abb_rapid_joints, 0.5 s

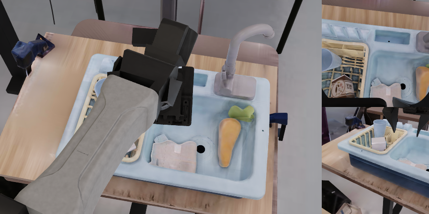R joints -13 96 86 -53 -9 -18, 364 -70 139, 48 6 -88, 12 -99 0, 62. Camera 8 -143 786, 51 10 -85, 19 -98 0
MoveAbsJ [-12.9,95.6,85.6,-52.8,-9.2,-17.9], vmax, fine, tool0;
g_MoveTo 61.7;

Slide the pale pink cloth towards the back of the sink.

MoveAbsJ [-17.1,95.0,84.3,-56.0,-11.4,-24.7], vmax, fine, tool0;
g_MoveTo 55.7;
